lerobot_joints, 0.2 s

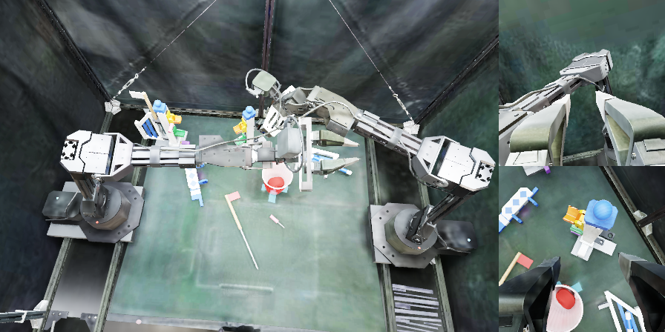R joints -27 7 -10 1 55 -1, 246 4 271, 26 51 -82, 89 -46 0, 60. L joints 6 17 -15 22 -16 -11, 55 -182 468, 0 -97 22, -98 -4 -19, 27. Camera -229 14 984, 42 2 -91, 8 -100 1
{"right_j1.pos": -27.5, "right_j2.pos": 6.9, "right_j3.pos": -10.4, "right_j4.pos": 1.1, "right_j5.pos": 55.4, "right_j6.pos": -0.6, "right_grip.pos": 99, "left_j1.pos": 5.6, "left_j2.pos": 17.0, "left_j3.pos": -14.6, "left_j4.pos": 22.4, "left_j5.pos": -16.4, "left_j6.pos": -11.1, "left_grip.pos": 44}

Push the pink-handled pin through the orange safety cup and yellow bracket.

{"right_j1.pos": -27.5, "right_j2.pos": 6.9, "right_j3.pos": -10.5, "right_j4.pos": 1.2, "right_j5.pos": 55.5, "right_j6.pos": -0.6, "right_grip.pos": 100, "left_j1.pos": 4.1, "left_j2.pos": 18.9, "left_j3.pos": -14.2, "left_j4.pos": 18.8, "left_j5.pos": -14.4, "left_j6.pos": -7.6, "left_grip.pos": 44}
